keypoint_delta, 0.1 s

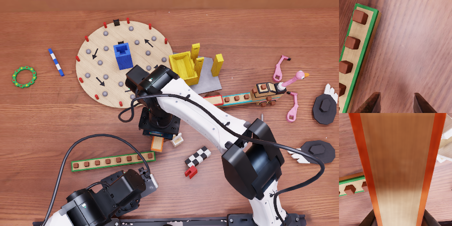R -19 786 199, -6 96 -26, 99 2 -16, 31. L -96 826 73, 22 91 36, 44 23 -87, 27. Camera 895, 1 95 33, 100 -1 0

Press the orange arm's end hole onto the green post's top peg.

R473512498542503498481502515 L501498501504498500505498500
